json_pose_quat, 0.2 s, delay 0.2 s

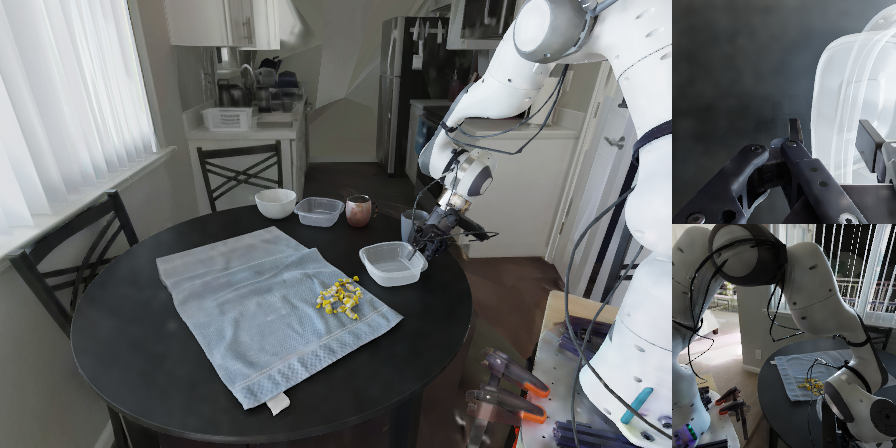R 475 -281 36, 33 41 -85, 56 64 53, 44. Camera 170 598 567, 50 -76 -42, -83 -55 0
{"arm": {"position": [0.475, -0.281, 0.036], "rotation": [0.089, 0.334, 0.902, 0.259], "gripper": 0.044}}

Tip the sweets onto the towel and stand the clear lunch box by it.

{"arm": {"position": [0.477, -0.283, 0.042], "rotation": [0.095, 0.332, 0.903, 0.255], "gripper": 0.048}}
